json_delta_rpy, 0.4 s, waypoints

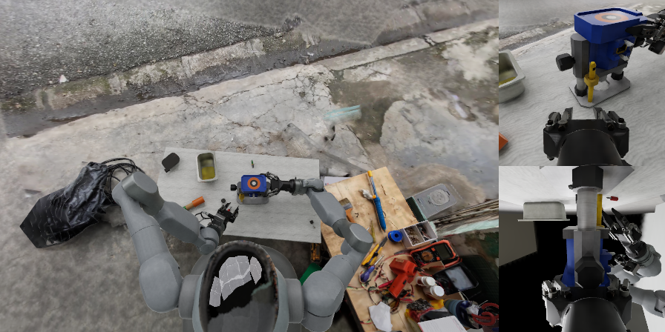R 460 -16 404, -9 98 19, -100 -9 0, 81. L 381 81 276, 69 -27 -67, -37 -93 -1, 42. Camera 61 -6 1553, 39 2 -92, 8 -100 1

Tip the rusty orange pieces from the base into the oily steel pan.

{"right": {"position": {"x": 0.0, "y": 0.0, "z": -0.1}, "grip": 0.41}, "left": {"position": {"x": 9.1, "y": -12.8, "z": -3.9}, "rotation": {"roll": -3.2, "pitch": -6.6, "yaw": 2.3}, "grip": 0.49}}
